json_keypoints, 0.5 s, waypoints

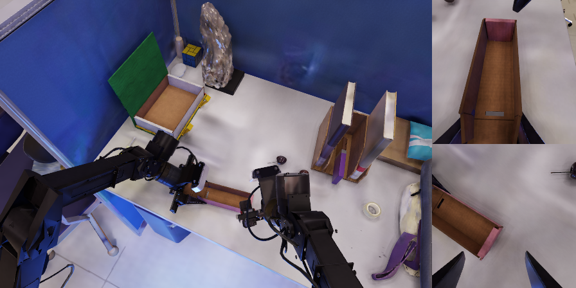R 418 -125 61, 40 36 -85, 49 -86 -13, 68. L 430 22 10, -1 -82 -58, -100 1 0, 49. Camera 166 -77 747, 50 13 -86, 24 -97 0
{"right": {"points": [371.0, -168.2, 162.1, 396.7, -87.5, 66.5, 440.1, -163.2, 54.7]}, "left": {"points": [431.6, 120.0, 79.1, 395.8, 22.3, 10.0, 464.8, 21.5, 9.9]}}

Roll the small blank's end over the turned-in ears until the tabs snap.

{"right": {"points": [380.7, -194.9, 150.5, 383.8, -97.7, 67.6, 454.6, -148.9, 56.9]}, "left": {"points": [429.2, 118.2, 78.6, 398.5, 20.6, 9.0, 458.5, 20.3, 8.9]}}
